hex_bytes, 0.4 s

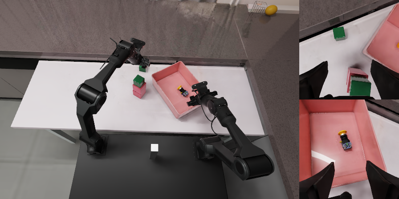R 274 771 421, -9 77 63, 93 -16 34, 56. L -42 710 591, 19 90 38, 90 -1 -44, 78. Camera 933, 2 89 45, 100 -2 0

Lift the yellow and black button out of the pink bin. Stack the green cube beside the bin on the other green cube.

975818A648DE4115D57148D873FC8888B8456D5360
